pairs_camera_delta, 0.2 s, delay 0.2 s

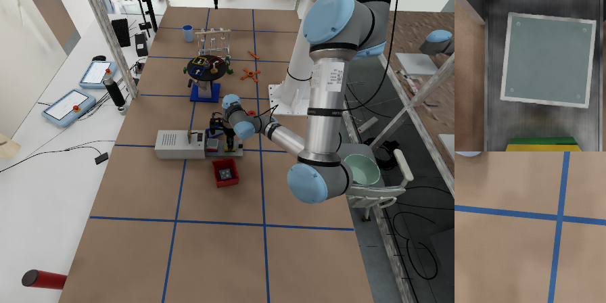R -85 -1098 1750, 3 57 82, -7 -82 57, 87. L 14 -36 1222, -1 55 83, -1 -83 55, 56. Camera 1048, 1 -55 -83

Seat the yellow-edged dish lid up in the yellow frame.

R: grip=-1 | L: position x=+0 y=-6 z=-9 rotation rx=-0.2 ry=+0.0 rz=+0.1 grip=-40
